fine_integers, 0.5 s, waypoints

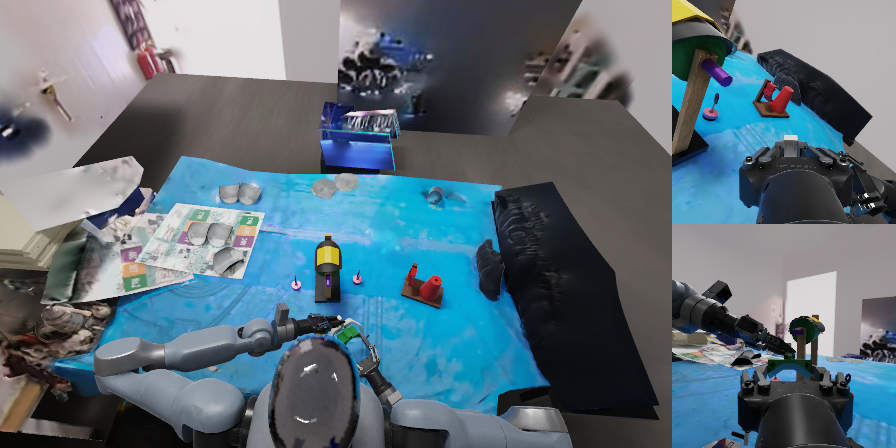R 284 -83 174, 82 57 1, 57 -82 1, 68. L 342 -46 188, 35 -86 -36, -71 -50 50, 20. Camera -56 -20 1242, 62 1 -79, 6 -100 3
28368,-8349,17416,-18624,-5986,-18864,6796,34248,-4631,18780,19568,-6259,9015,2005

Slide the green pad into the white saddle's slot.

28869,-8043,17111,-18598,-6112,-18964,5572,34249,-4638,18800,19571,-6252,9023,721
